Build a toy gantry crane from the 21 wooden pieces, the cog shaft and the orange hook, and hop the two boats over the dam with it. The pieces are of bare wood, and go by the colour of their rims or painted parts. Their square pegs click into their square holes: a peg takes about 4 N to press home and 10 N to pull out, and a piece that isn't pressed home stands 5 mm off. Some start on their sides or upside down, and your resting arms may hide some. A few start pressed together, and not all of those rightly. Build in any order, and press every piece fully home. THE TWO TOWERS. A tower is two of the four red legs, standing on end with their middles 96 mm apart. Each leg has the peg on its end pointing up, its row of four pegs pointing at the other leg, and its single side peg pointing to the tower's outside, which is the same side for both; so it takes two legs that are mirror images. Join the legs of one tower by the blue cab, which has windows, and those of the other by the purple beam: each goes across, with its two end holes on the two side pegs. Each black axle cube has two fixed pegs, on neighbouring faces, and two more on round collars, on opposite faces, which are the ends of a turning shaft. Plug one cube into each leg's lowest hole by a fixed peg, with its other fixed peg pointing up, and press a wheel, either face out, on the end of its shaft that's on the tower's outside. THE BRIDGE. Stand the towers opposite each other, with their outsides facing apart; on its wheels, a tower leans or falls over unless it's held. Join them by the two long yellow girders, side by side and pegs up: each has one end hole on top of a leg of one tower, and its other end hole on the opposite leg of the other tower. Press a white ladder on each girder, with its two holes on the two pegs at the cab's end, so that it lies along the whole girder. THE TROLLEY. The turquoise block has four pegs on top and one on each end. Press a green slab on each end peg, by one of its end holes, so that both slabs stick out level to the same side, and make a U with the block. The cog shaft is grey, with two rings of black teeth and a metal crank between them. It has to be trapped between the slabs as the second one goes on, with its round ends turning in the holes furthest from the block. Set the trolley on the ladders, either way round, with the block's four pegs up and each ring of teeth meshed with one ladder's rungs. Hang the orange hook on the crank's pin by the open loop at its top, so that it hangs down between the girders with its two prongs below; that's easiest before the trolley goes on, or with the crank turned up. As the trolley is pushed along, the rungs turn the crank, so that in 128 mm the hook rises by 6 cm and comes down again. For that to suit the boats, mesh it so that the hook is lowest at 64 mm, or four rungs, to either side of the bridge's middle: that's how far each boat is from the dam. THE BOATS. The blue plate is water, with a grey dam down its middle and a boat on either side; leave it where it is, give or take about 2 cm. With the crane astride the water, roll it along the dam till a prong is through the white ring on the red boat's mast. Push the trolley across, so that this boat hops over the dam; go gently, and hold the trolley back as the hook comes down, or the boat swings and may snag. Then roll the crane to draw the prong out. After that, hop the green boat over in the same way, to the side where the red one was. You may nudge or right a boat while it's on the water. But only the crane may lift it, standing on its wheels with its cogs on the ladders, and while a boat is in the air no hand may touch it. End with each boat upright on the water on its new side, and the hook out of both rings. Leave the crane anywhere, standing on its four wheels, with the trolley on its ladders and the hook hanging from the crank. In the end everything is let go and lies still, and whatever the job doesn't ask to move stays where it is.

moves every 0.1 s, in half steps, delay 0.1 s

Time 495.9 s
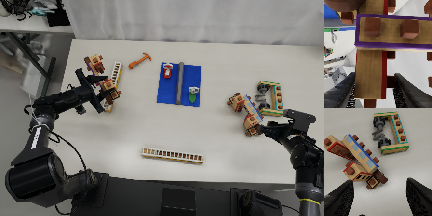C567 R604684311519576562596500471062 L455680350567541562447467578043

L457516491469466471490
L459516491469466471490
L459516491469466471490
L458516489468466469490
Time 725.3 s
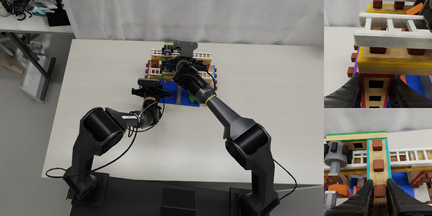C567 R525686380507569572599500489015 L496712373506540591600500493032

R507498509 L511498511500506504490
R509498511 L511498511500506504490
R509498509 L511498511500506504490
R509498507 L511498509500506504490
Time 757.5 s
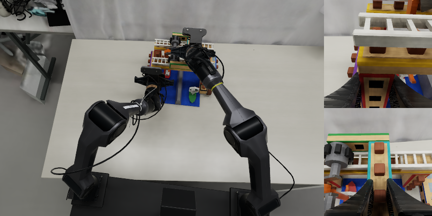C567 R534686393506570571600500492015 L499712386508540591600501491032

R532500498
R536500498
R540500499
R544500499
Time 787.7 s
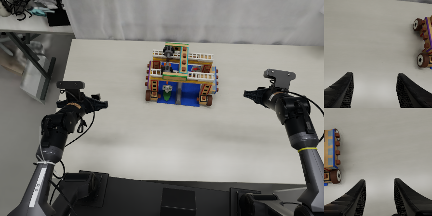C567 R593675336514580559598498480033 L440682337507571570600493497051

R532502460506504501500 L445512456485486514500
R529504456506504501500 L469510473491494509500
R528508448506504501500 L486506487494498505500
R532512442506506501500 L493504493
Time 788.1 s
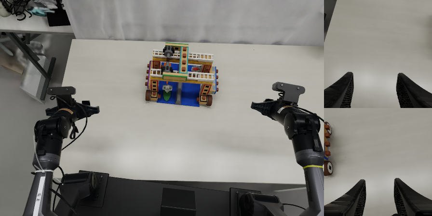C567 R599678325515579559597499477033 L432683331498575566600499505051

R522506459506504499500 L495504494
R516504468506504499500 L496502496
R513504472506504499500 L496502496
R515504474506504499500 L498502496
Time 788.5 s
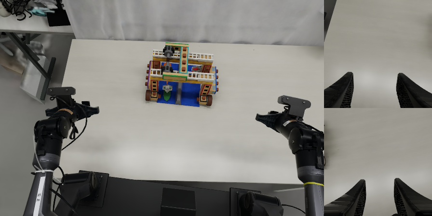C567 R602681317517579559597499474033 L432684331498576565600499505051

R512504479506504499500
R510500483506504499500
R509498487506504499500
R509496491506502499500
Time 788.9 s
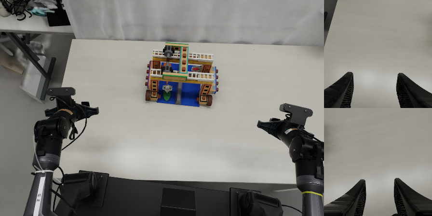C567 R603683313518579559596499473033 L432684331497576565600500504051

R507496491506502499500
R507496491506502499500
R507496491506502499500
R508494497506502499500
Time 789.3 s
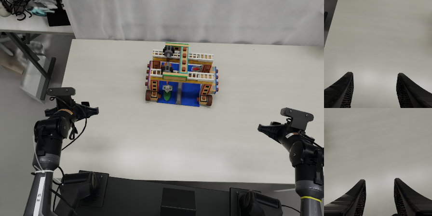C567 R604685310518578560596499472033 L432684330497576565600500504051

R504490504
R505488506
R503488506
R505488506
R503490506
R503490506
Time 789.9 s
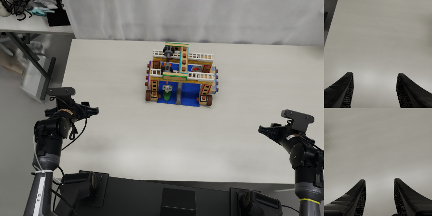C567 R604685310519578560596499471033 L432684330497576565600500505051

R502492504
R502494504
R502494504
R500496502
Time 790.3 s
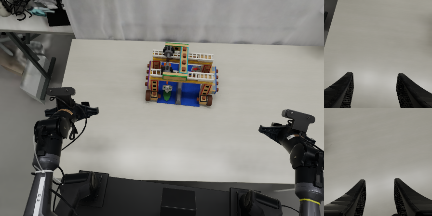C567 R604684310519577561596500471033 L432684330497576565600500505051

hold
hold
hold
hold
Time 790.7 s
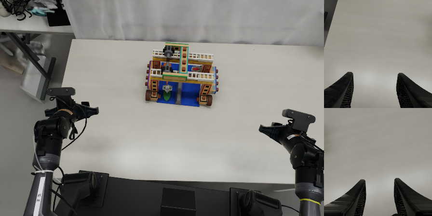C567 R604684311519577561596499471033 L432684330497576565600500505051

hold
hold
hold
hold
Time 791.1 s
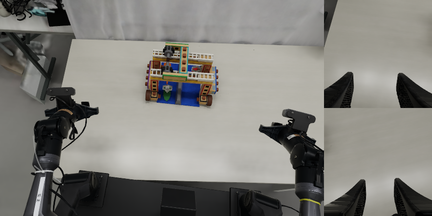C567 R604684311519577561596499471033 L432684330497576565600500505051

hold
hold
hold
hold
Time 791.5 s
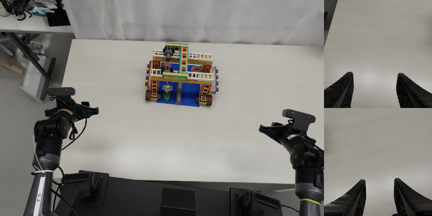C567 R604684311519577561596499471033 L432684330497576565600500505051

done
